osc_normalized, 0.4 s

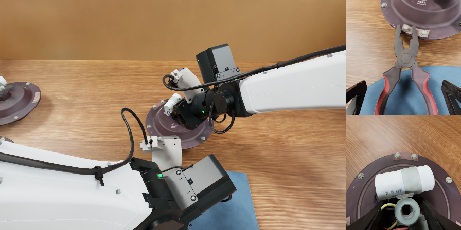R 415 -2 87, 47 52 -72, 75 -66 1, 39. L 244 27 67, 70 8 -71, 10 -100 -2, 92. Camera 1 -1 531, 67 3 -74, 3 -100 -1

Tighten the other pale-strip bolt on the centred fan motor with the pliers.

[0.000, 0.000, 0.000, 0.000, 0.000, 0.000, 0.34, -0.007, 0.000, -0.032, 0.005, -0.001, -0.003, -0.99]
